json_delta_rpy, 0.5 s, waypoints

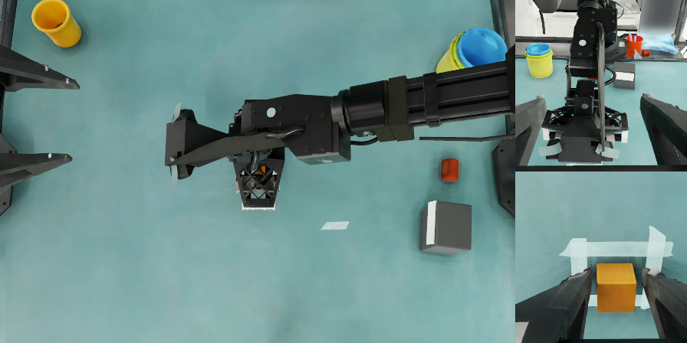R 17 -3 16, 1 -1 -100, 100 -2 1, 33. L 1 184 293, -1 -100 -7, -100 0 4, 67. Camera -131 7 668, 21 -1 -98, -1 -100 1

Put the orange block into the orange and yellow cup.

{"right": {"position": {"x": -1.1, "y": -0.4, "z": 38.7}, "rotation": {"roll": -0.1, "pitch": 0.1, "yaw": -0.1}, "grip": 0.72}, "left": {"position": {"x": 0.0, "y": -0.2, "z": 0.2}, "rotation": {"roll": 0.0, "pitch": -0.1, "yaw": 0.0}}}
